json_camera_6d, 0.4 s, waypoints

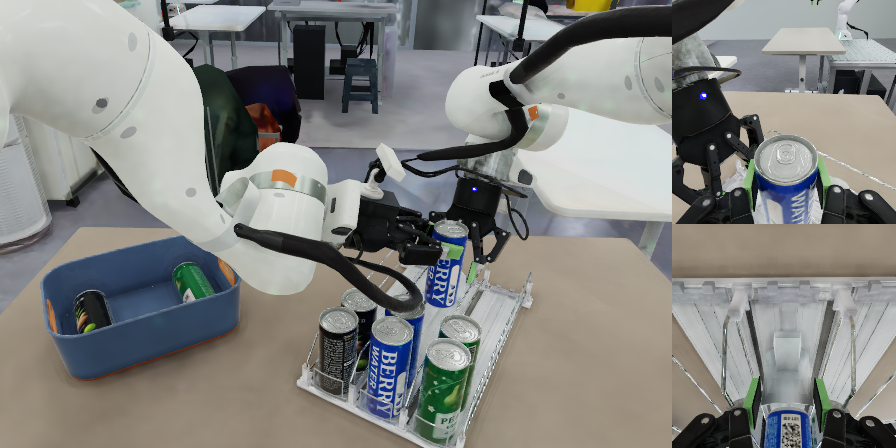R 206 84 877, -25 96 11, 86 27 -44, 47. L 173 28 770, 96 19 23, 11 49 -86, 53. Camera 562, 3 -87 -49
{"right": {"position": [0.206, 0.084, 0.877], "rotation": [0.452, 0.010, 0.892, 0.857, 0.270, -0.438], "gripper": 0.047}, "left": {"position": [0.173, 0.028, 0.770], "rotation": [0.273, -0.852, -0.446, 0.114, 0.489, -0.865], "gripper": 0.053}}

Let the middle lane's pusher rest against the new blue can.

{"right": {"position": [0.210, 0.086, 0.882], "rotation": [0.455, 0.001, 0.891, 0.859, 0.266, -0.439], "gripper": 0.024}, "left": {"position": [0.171, 0.050, 0.784], "rotation": [0.272, -0.853, -0.447, 0.119, 0.490, -0.863], "gripper": 0.025}}
